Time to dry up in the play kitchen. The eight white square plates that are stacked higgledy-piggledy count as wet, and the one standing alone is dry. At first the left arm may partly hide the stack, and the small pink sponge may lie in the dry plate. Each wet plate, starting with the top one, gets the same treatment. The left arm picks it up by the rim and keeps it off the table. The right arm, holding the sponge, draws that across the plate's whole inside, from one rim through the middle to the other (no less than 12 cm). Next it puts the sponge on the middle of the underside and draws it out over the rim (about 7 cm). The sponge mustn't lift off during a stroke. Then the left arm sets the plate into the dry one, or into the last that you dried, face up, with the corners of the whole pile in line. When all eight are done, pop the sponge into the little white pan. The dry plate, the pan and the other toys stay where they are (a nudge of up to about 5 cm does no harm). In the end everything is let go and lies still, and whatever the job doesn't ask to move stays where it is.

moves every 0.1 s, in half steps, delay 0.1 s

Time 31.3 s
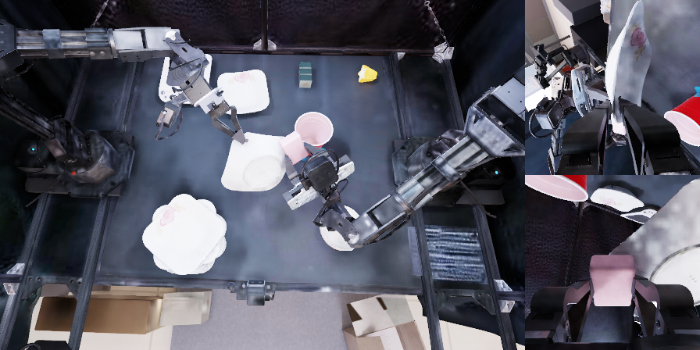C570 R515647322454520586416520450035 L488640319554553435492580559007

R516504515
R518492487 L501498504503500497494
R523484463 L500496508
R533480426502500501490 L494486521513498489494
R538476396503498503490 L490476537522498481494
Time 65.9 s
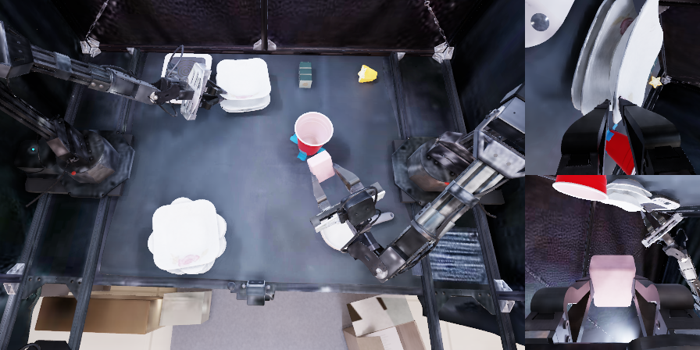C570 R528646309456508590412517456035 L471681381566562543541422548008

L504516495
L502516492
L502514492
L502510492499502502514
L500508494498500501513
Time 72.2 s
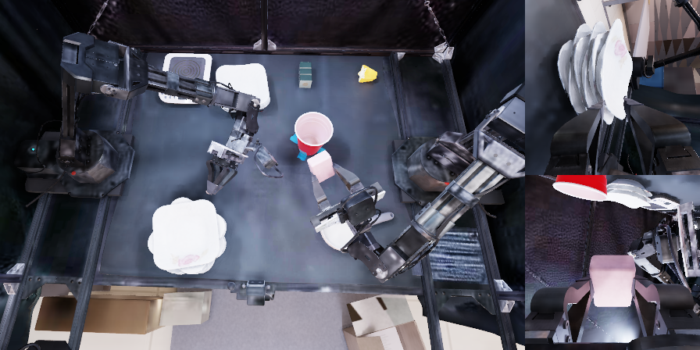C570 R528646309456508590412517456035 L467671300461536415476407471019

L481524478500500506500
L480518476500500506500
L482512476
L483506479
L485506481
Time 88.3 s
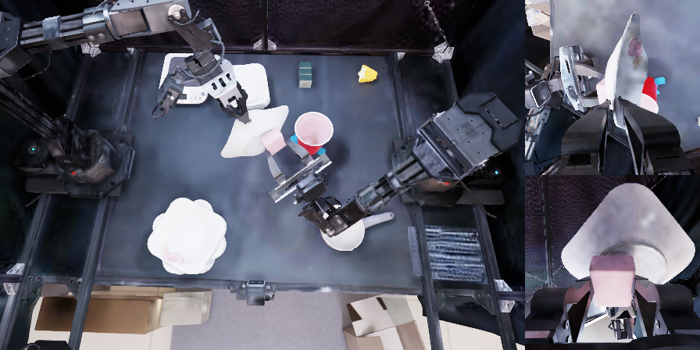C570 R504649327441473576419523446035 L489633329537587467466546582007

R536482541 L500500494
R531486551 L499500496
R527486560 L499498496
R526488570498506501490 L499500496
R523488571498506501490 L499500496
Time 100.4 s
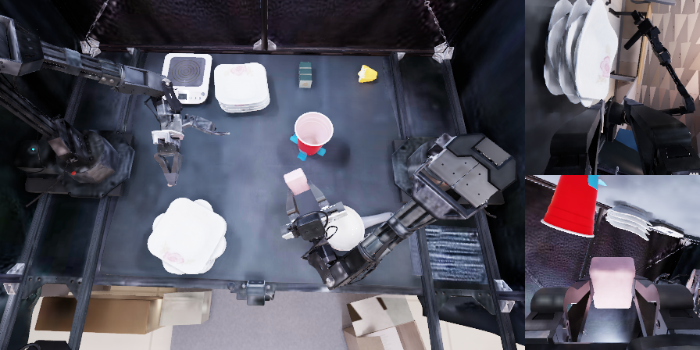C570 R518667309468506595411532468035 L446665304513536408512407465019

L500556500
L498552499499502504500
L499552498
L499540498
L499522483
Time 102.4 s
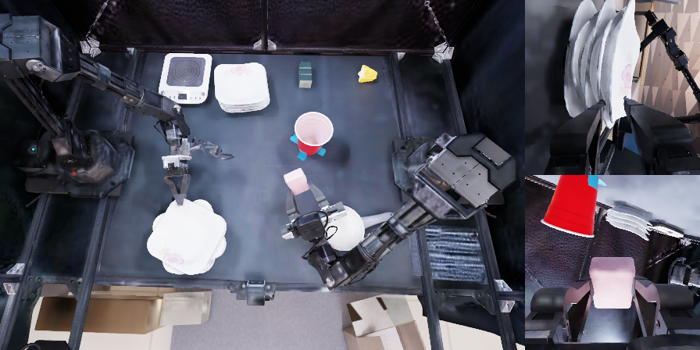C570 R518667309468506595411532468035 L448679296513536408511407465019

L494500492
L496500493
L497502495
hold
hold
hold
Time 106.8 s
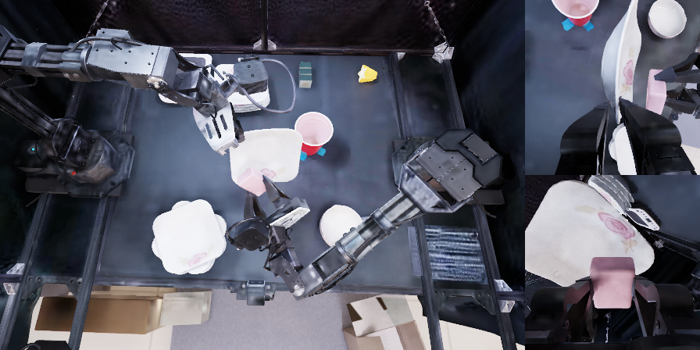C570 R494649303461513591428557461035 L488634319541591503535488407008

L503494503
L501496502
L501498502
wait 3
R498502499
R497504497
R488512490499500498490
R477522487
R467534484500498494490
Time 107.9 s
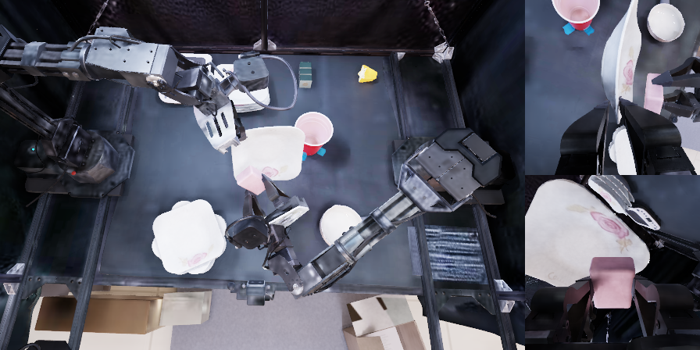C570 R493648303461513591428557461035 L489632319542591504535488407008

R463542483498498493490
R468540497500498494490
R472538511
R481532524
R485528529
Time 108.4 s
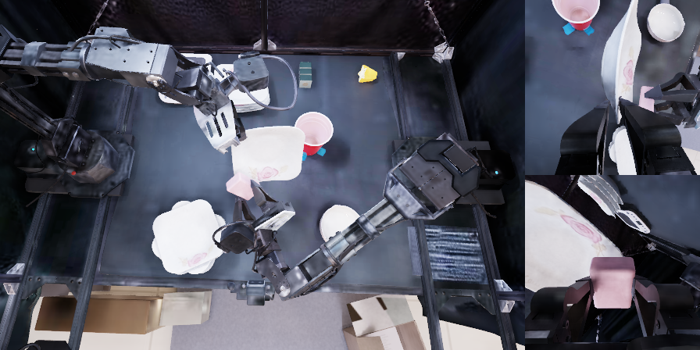C570 R487654302460515591430559460035 L489632319542591504535488407008

R491524524
R496520515
R503510511
R509502511
R520492518
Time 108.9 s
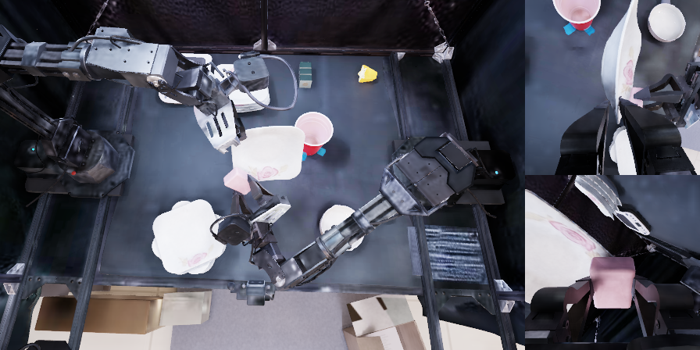C570 R486657306460514590431560460035 L489633319542591504535488407008

R527484522
R530480527 L499500496
R529480531 L500500494
R529484537 L499500496
R527490545
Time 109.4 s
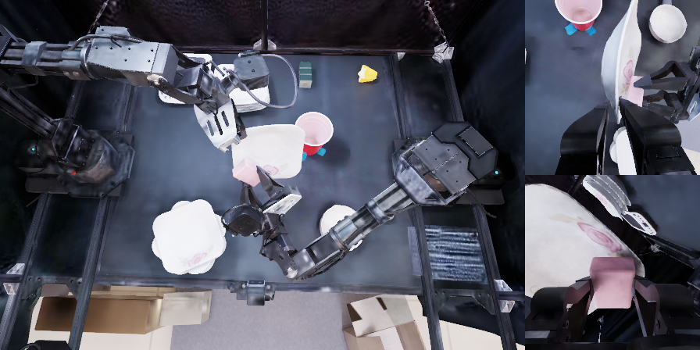C570 R491653310459514590431560459035 L489633320542591505536488407008

R526490549
R526490547
R527488543
R528486541
R529484531
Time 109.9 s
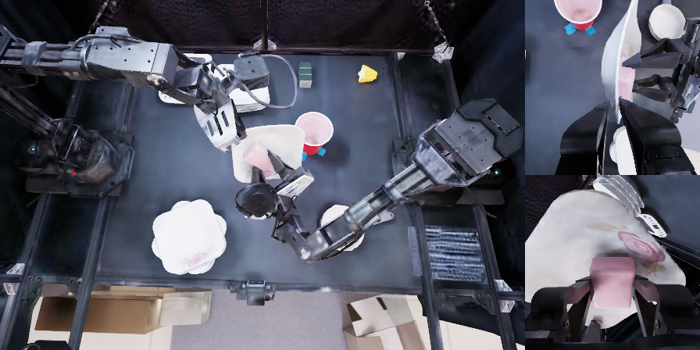C570 R497649317459515590431560459035 L489633320542591504536488407008

R530482527
R531480523
R532478519
R535476510
R538470505 L497502495
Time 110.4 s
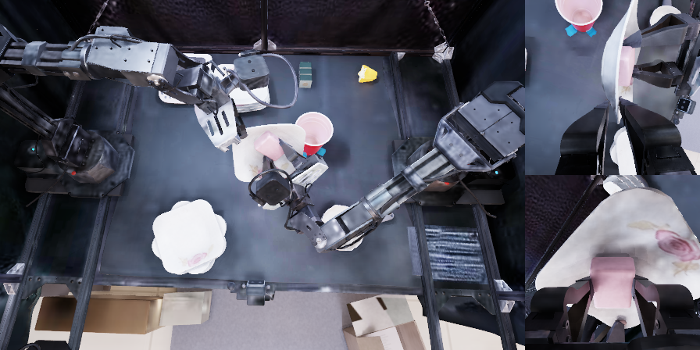C570 R503643321458515590431559458035 L490632320543590505536488407008

R540466505 L497500495
R538468505 L497502495
R537474510 L497502495
R535476514
R534480518
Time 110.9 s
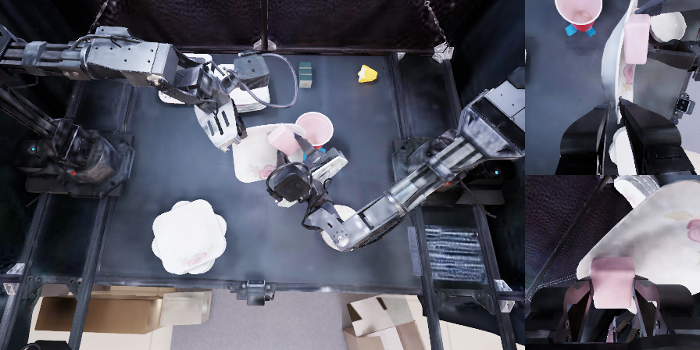C570 R510636321458515590431559458035 L490632320542590505536488408008

R532484519
R524492517501504496490
R515498513501504496490
R510502493
R511500476501504496490 L500498500499500498493
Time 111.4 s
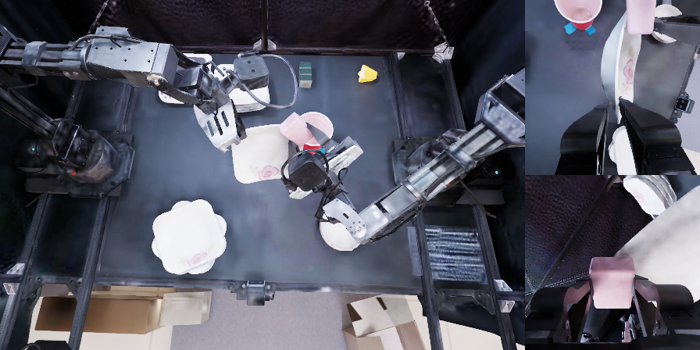C570 R515631323459515590430558458035 L489633320542591504536488408008

R527498443500506500490 L499502504488486499493
R536496419498506506490 L499502512479472500493
R549502400499504510490 L495502526459446505493
R560506392501504513490 L496504536446424507493
R551510415502504509490 L495504546435408510493
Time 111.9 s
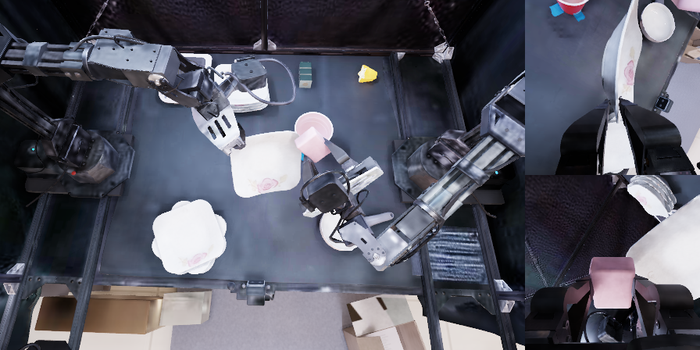C570 R524628311462514592425554461035 L489634316540592494551472419008

R539510436500502506490 L496502545430404513493
R519510464 L497494539427404515493
R507510477 L498492537427404515493
R499512483 L498492535424406518493
R494514484 L501492534424406520493
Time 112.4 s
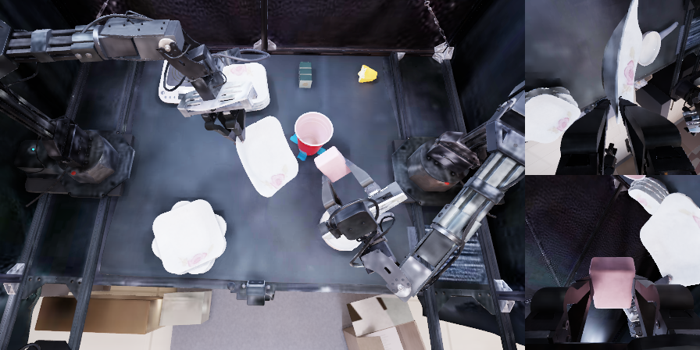C570 R530628303463512592422550462035 L488636319539588472590457493008

R476522489502502501490 L504490538421404521493
R460528493 L504490537421404523493
R429540507499502504490 L503492540418406526493
R409550522498504508490 L504492545417406528493
R395560534498506508490 L505494549415406530493
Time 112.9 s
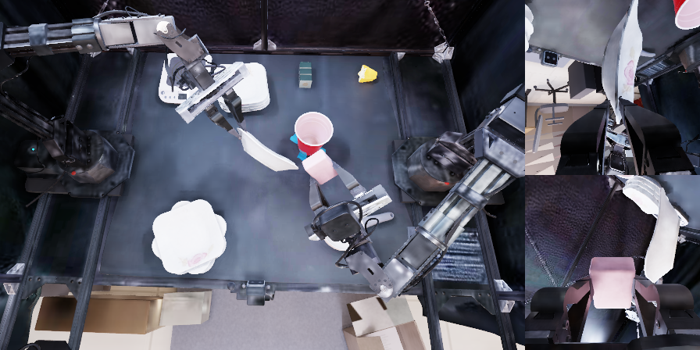C570 R523631304463512592421548462035 L489636323550573454571496570008

R392562542498506508490 L504498553413406529493
R401560542498506508490 L501504554417414528493
R413558542498504506490 L499506554426424525493
R440544527 L498504545448446516493
R460530516 L498502537466462511493
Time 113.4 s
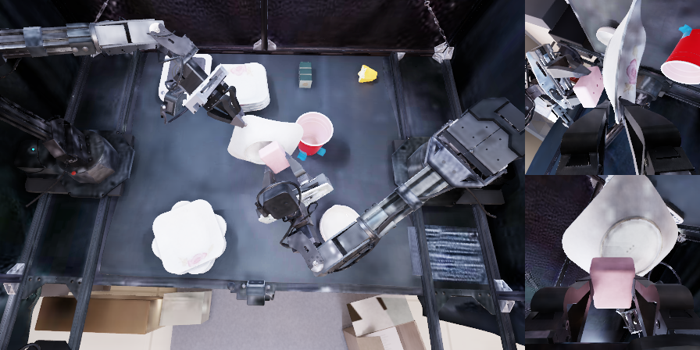C570 R503642314467512594417543465035 L489637329566557451516553583008

R479520500 L496498528481478507493
R487514494 L497496524489486503493
R491512493 L497498524493490502493
R493512496 L497496524493490502493
R493512494 L497496524493490502493
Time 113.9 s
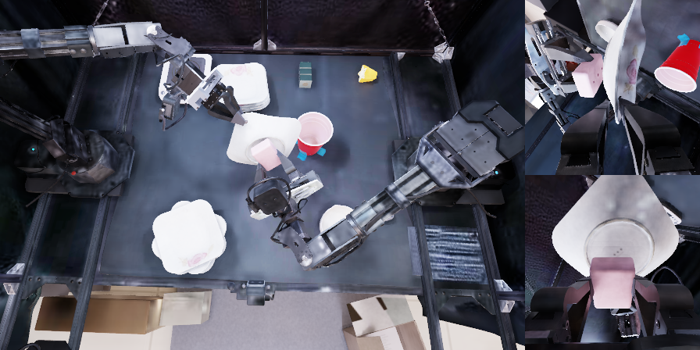C570 R500644315466512593417542464035 L489638330568555452507560579008

R493512494 L497496524493490502493
R495508495 L498498520496494501493
R499504498 L497500510
L499500502
hold
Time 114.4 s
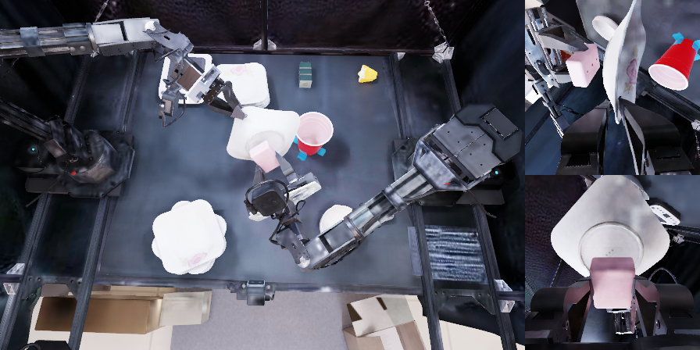C570 R500645315466512593417542465035 L488637333570554453504562578008

hold
R500504500503500503490
R501504498504500507490
R502514509513496512490
R502522515519494514490
R499528531518494509490
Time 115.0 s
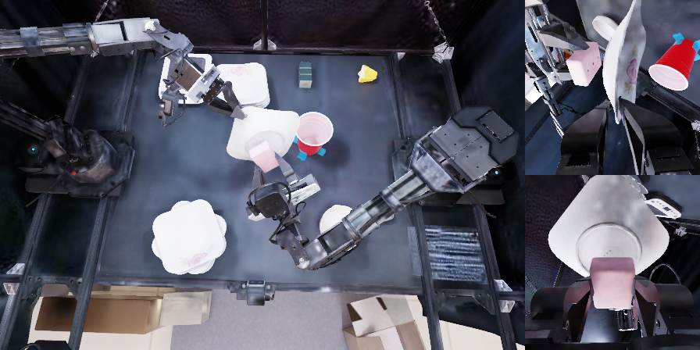C570 R499646315465506593414537465035 L488637333570554453504562578008

R496526543513496504490
R495522548509498498490
R495520546
R500514529
R507508519
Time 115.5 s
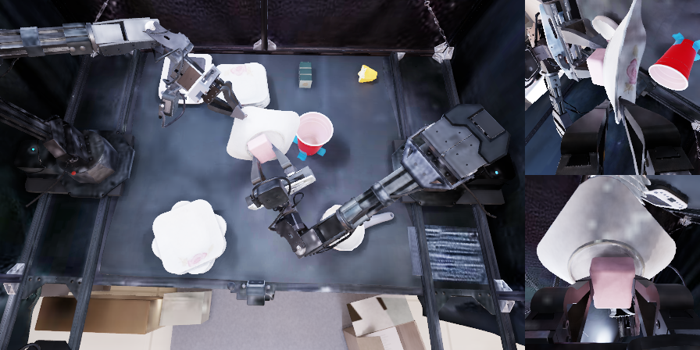C570 R497650322462499593413536465035 L488637333570554454503562578008

R519502520
R531494523
R538488526
R545484525
R547484526 L499500496
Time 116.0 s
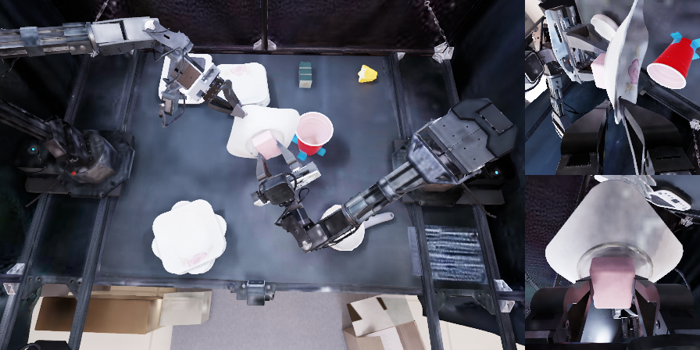C570 R501649325461498592414537465035 L488637334570554454503562578008

R547482526 L499500496
R547484526
R547484524 L499500496
R547488532
R545492540
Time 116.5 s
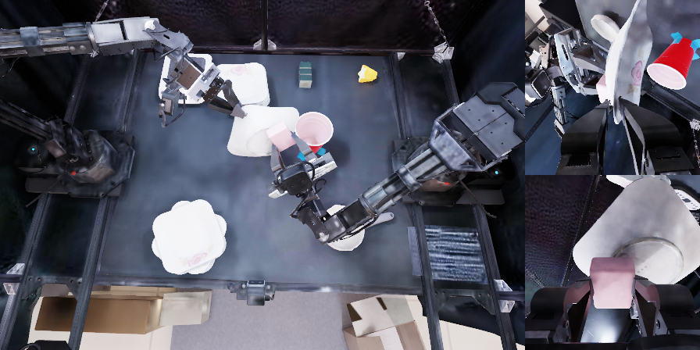C570 R509646328461498592414537464035 L488637334570554454503562578008

R542496551
R539498559
R540498563501506498490
R537498560501506498490
R529500544501504496490
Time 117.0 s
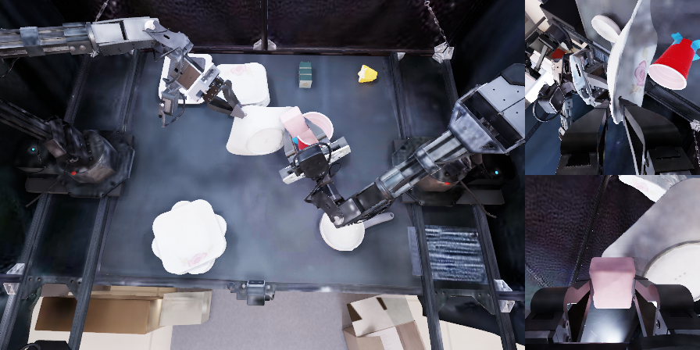C570 R516643336461498592414535464035 L488637334570554454503562578008

R521502527
R517500499
R518498480 L501502504
R524498446 L498506522516498494493
R527498414499502498490 L493512540532498490493
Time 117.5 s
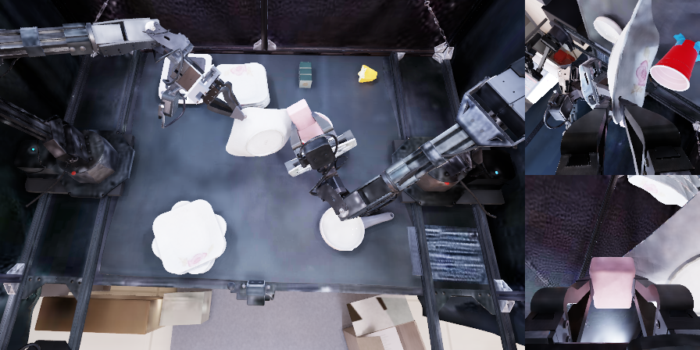C570 R519643338463498593413536466035 L488637333570554453505562579008

R534506389 L484524572563498483493
R540514380499500496490 L476530597586498477493
R540516397500500494490 L472536621605500476493
R538514417500500494490 L468540634612502480493
R526510453 L463540637618506488493
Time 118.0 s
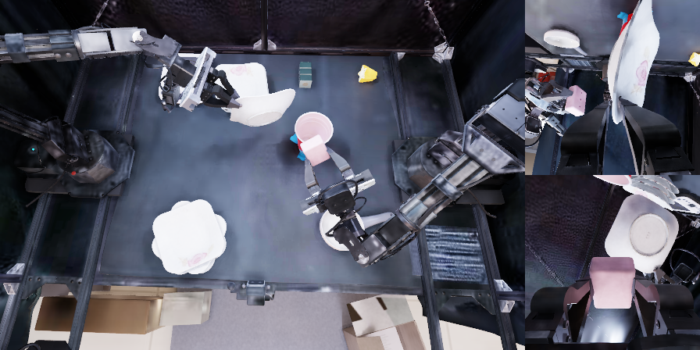C570 R526643316463500593413535465035 L485643348577561483516508598008

R515508477 L460540638622506495493
R506506493 L456538631624508504493
R505504497 L454534624626510509493
R505504497 L456530604608510514493
R503504497 L462526583591508516493
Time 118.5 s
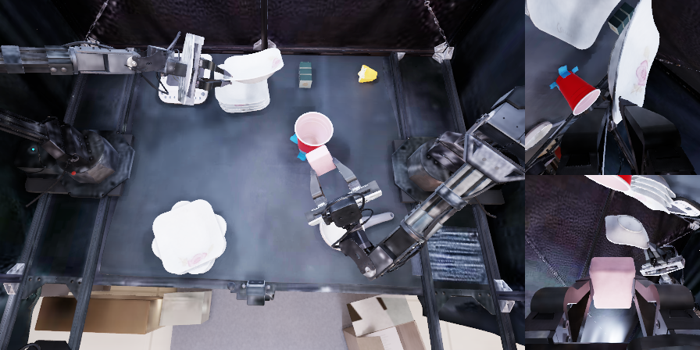C570 R528644312464501593413536466035 L478652372579555528526429566008

R503504497 L473544557560502515493
R503502497 L483566537535496514493
L490572522516492511493
L493564510510494509493
L494540507509498507493
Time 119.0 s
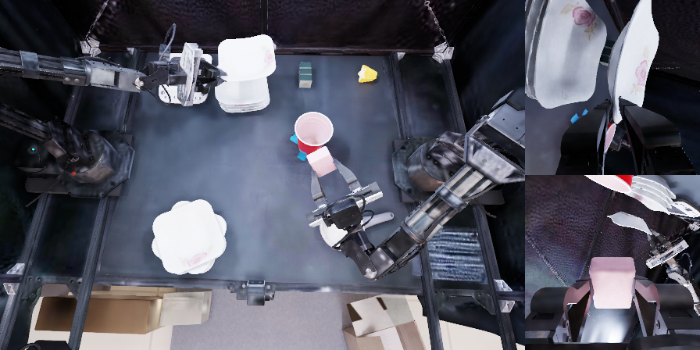C570 R529644312464501593413537466035 L473662381574550545533414540008

L494520507507500504493
L496508507507500504493
L495504509507500504493
L498502508508502502493
L498500508508502502493
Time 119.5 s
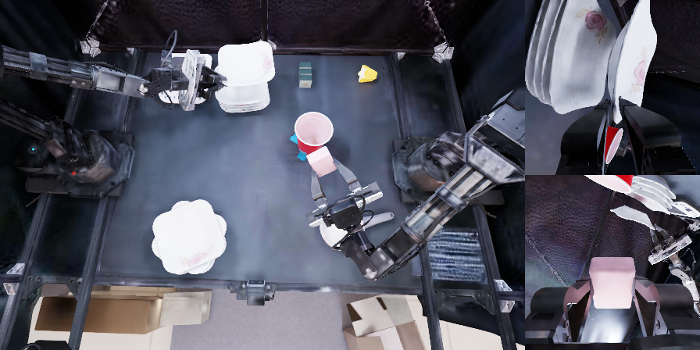C570 R529644312464501593413537466035 L473666381573550547534415540008

L495502509
L496502505
L496502505
L496502505
L499500504
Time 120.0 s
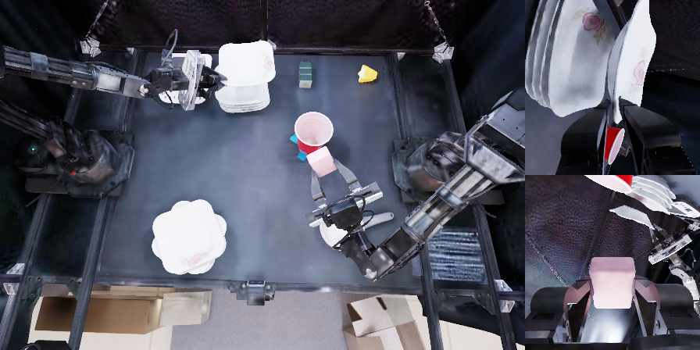C570 R529644312463501593413537466035 L473666381573550547535414537008

hold
hold
hold
L495518496496496507493
L491532493492494514493
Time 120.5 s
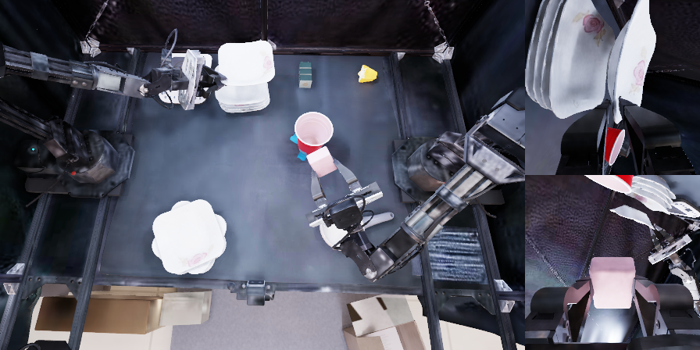C570 R529644312463501593413537466035 L473666382572550548535414537008

L493536490489492516493
L502522486490494507493
L509512490491496502493
L509510492
L508510494
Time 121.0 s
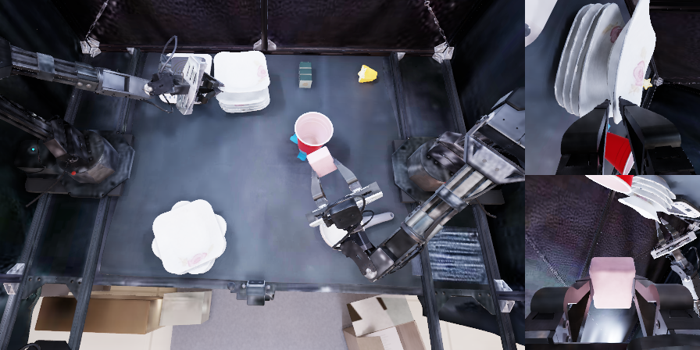C570 R529644312463501593414537466035 L470673381564559549541420543008

L509510492498502501493
L506510493
L506510493
L508510494
L506510493
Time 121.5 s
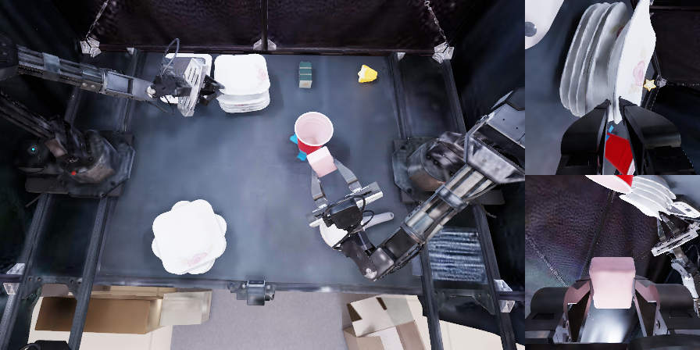C570 R529644312463501593414537466035 L470676381564560548542420544008

L504508493498502499514
L502508492498500499512
L502506494498500499509
L500506494
L500504492
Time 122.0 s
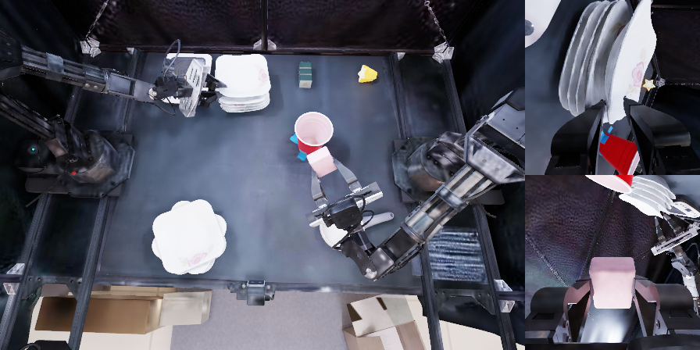C570 R529644312463501593414537466035 L471676381564559549541420543018

L500506492
L500504494
L499502496
hold
hold
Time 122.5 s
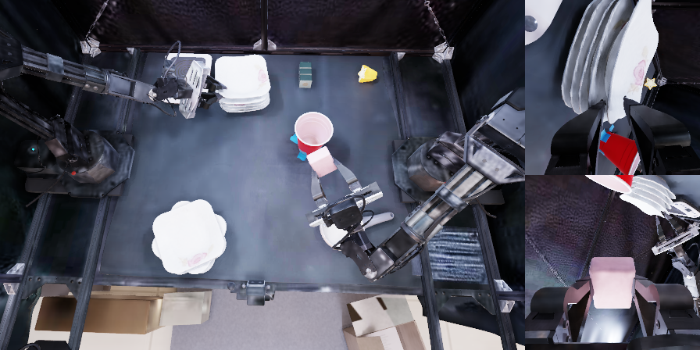C570 R529644312463501593414537466035 L471677380564560548542420544018

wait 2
L498498499
L499496496
L491492487
L483486479
L476486468
L473484463502502501500
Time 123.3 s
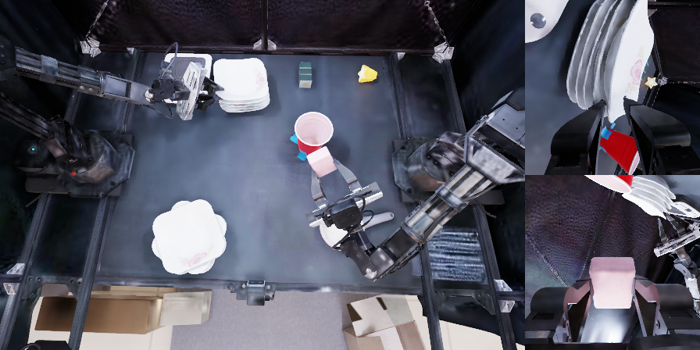C570 R529644312463501593414537466035 L469676378564560548542421544019

L485492452498516506500
L497498445495528509500
L518504430492550514500
L536506419491568516500
L541500414492578514500
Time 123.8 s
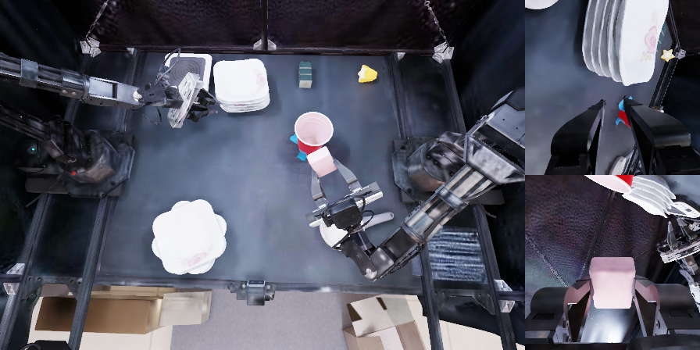C570 R529644312463501593414537466035 L468676365568566530557425534019

L541492414494584513500
L532488411493584509500
L523488411493586509500
L514484415493586504500
L507480417491586502500
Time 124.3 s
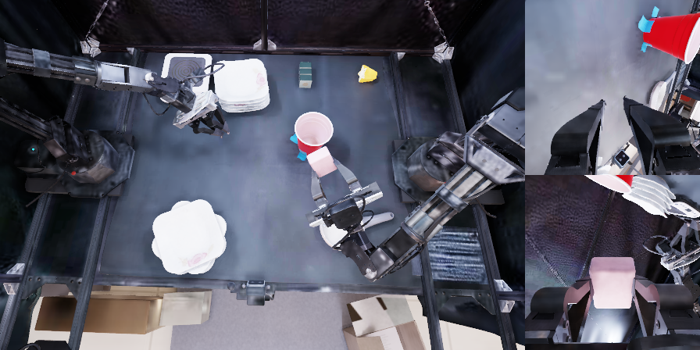C570 R529644312463501593414537466035 L474676343565574481574433493019

L500476421490586497500
L497472424488584497500
L491470431485584494500
L488470434483584493500
L485472435479584492500
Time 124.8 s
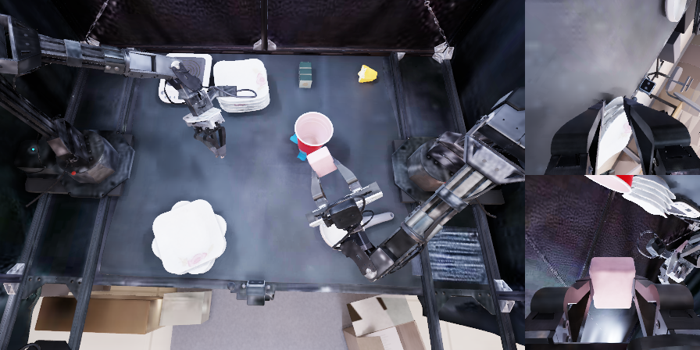C570 R529644312463501593414537466035 L472672325538570439554430453019

L483472437477584491500
L482472441474582490500
L484474446472580490500
L483480449469580491500
L485482450467578491500
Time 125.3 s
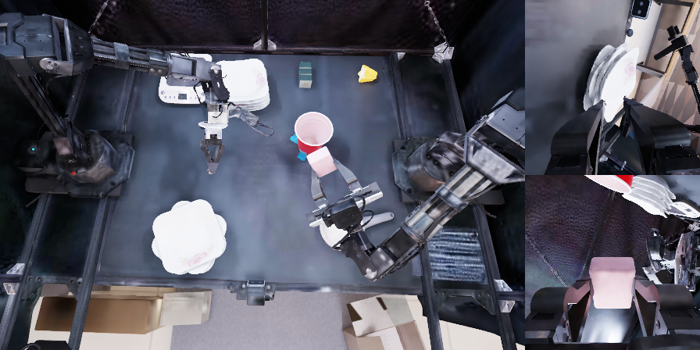C570 R529644312463501593414537466035 L467669313494556417517419444019

L488488453467572493500
L492494456466568495500
L495494465472550496500
L497494474480534496500
L501490488487516496500
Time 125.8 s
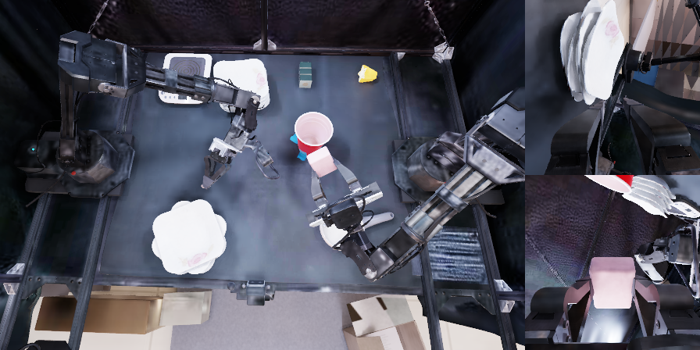C570 R529644312463501593414537466035 L464669303454538420491408461019

L505488495493506496500
L504486499495502496500
L507486498495502495500
L505486497495502495500
L505486497495500495500
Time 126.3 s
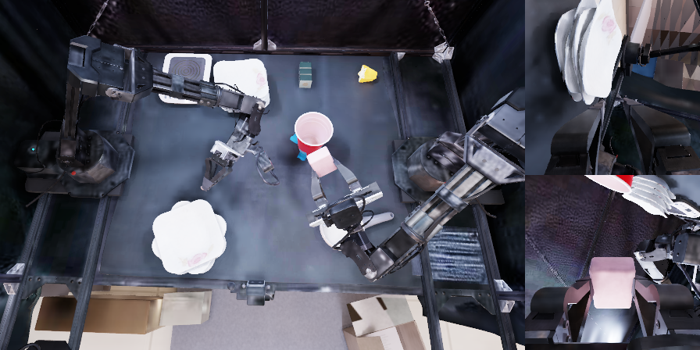C570 R529644312463501593414537466035 L463670303450536422490407464019

L503488497
L503490497
L502492499
L502494501
L500496500
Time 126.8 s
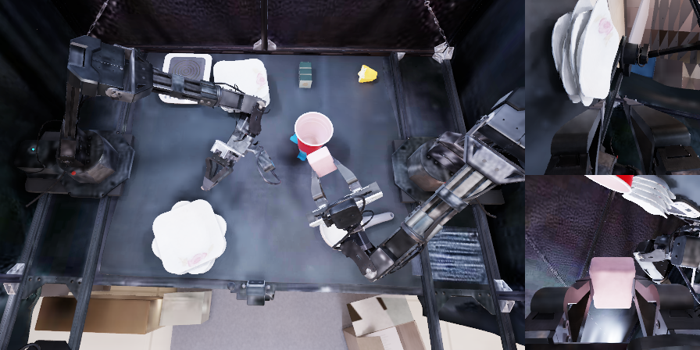C570 R529644312463501593414537466035 L464669303450535421489407465019

L500496500
L502496501
L502496501
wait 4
L501530498500502500500
L501560498
L498556499
L494556498501502502500
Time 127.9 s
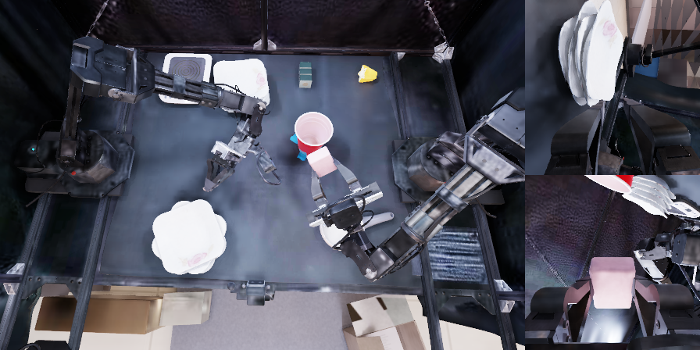C570 R529644312463501593414537466035 L465672303451537421485407466019

L493562496
L493552496
L482536484500502508500
L476524476500502506500
L473520471498502506500
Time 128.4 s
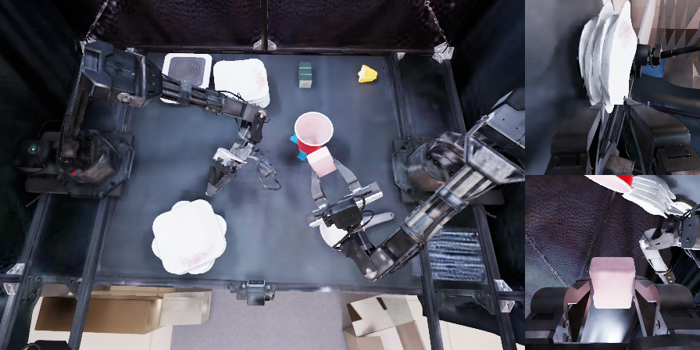C570 R529644312463501593414537466035 L464679302451538421484408466019

L476514474
L479508479
L482506482
L484504483
L485506485
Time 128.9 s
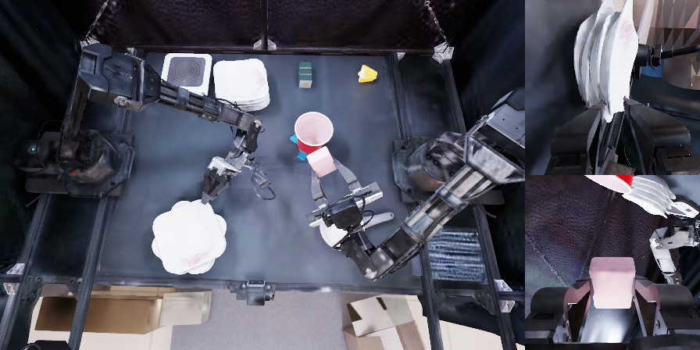C570 R529644312463501593414537466035 L461681297450537421485407466019

L485506487
L484510485
L485508485
L486508490
L490504493
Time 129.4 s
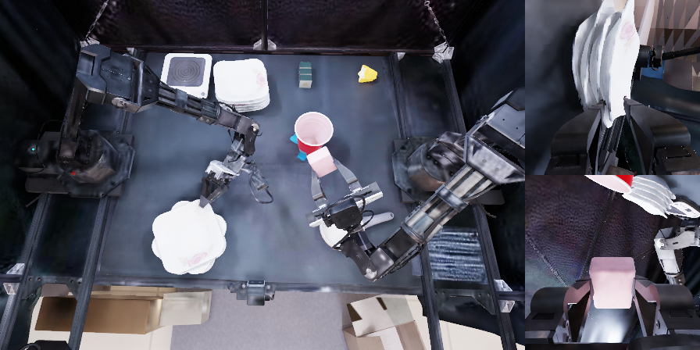C570 R529644312463501593414537466035 L460682295451537421485407466019

L491502495
L491502495
L491502495
L491502495
L495502496
hold
